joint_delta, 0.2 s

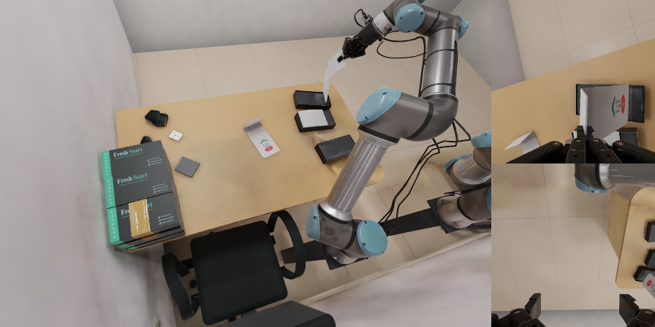R joints 1 -131 77 -37 -61 -88, 262 -358 578, 49 0 -87, 0 100 0, 88. L joints 57 -48 38 -70 -67 -203, 742 115 297, 8 42 -90, -19 -89 -43, 3. Camera 30 834 949, 39 -22 -89, -25 -96 12

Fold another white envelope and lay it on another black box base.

R500500500500500500501 L500490543464500500497
